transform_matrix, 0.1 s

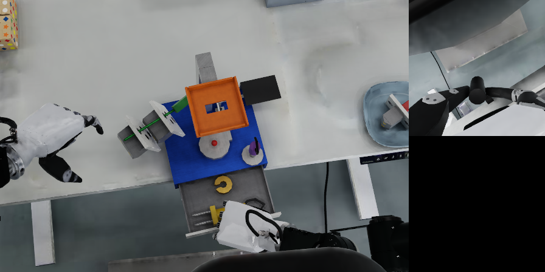R 219 -36 34, -16 7 -98, 42 91 0, 17, tips -15 125 191, -16 170 200, -26 128 150, -48 134 144, -69 139 137. L 368 221 193, -26 -58 -77, 91 -40 0, 83, tips 57 104 193, 57 206 200, 60 136 146, 80 139 136, 101 145 128. Camera 95 35 1181, 29 -1 -96, -5 -100 0
right matrix: -0.894 0.420 -0.158 0.219 0.415 0.907 0.069 -0.036 0.173 -0.003 -0.985 0.034; gripper: 0.017; thumb: -0.015 0.125 0.191; index: -0.016 0.170 0.200; middle: -0.026 0.128 0.150; ring: -0.048 0.134 0.144; little: -0.069 0.139 0.137
left matrix: 0.310 0.914 -0.260 0.368 0.704 -0.405 -0.584 0.221 -0.639 -0.002 -0.769 0.193; gripper: 0.083; thumb: 0.057 0.104 0.193; index: 0.057 0.206 0.200; middle: 0.060 0.136 0.146; ring: 0.080 0.139 0.136; little: 0.101 0.145 0.128

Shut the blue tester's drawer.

right matrix: -0.894 0.420 -0.159 0.230 0.414 0.908 0.069 -0.033 0.173 -0.004 -0.985 0.034; gripper: 0.002
left matrix: 0.311 0.914 -0.261 0.368 0.703 -0.406 -0.584 0.222 -0.639 -0.003 -0.769 0.193; gripper: 0.086; thumb: 0.057 0.105 0.193
